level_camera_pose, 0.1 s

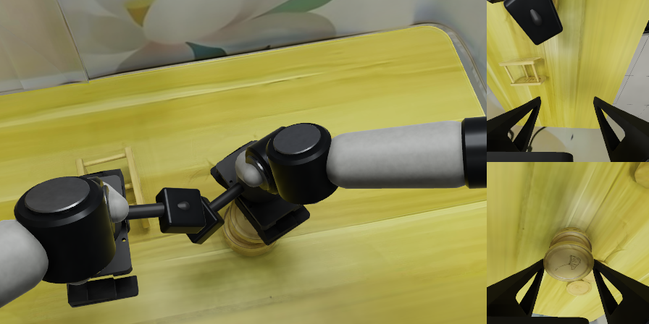R 20 810 369, 0 100 0, -58 -1 81, 78. L -151 695 264, -3 100 4, 20 4 -98, 89. Camera 868, 0 88 48, 100 0 0
R505703342500600500442499581078 L462674316497600504520504402089

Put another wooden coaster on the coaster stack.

R504704342500600500442500582061
